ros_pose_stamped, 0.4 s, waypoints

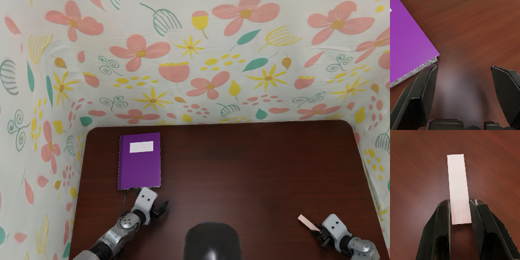R 217 -329 34, 51 51 -69, 69 -73 -3, 17. L 292 173 71, 71 -44 -56, -52 -86 1, 53. Camera -48 32 1135, 49 3 -87, 3 -100 -1
right_pose: {position: {x: 0.2171, y: -0.3293, z: 0.0340}, orientation: {x: -0.856, y: -0.334, z: -0.361, w: 0.157}}
right_gripper: {position: 0.0172}
left_pose: {position: {x: 0.2919, y: 0.1734, z: 0.0711}, orientation: {x: 0.850, y: -0.235, z: 0.453, w: 0.131}}
left_gripper: {position: 0.0532}

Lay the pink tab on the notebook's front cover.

right_pose: {position: {x: 0.2309, y: -0.2786, z: 0.0592}, orientation: {x: -0.824, y: -0.398, z: -0.362, w: 0.181}}
right_gripper: {position: 0.0034}
left_pose: {position: {x: 0.2860, y: 0.1592, z: 0.0708}, orientation: {x: 0.830, y: -0.306, z: 0.435, w: 0.166}}
left_gripper: {position: 0.0462}
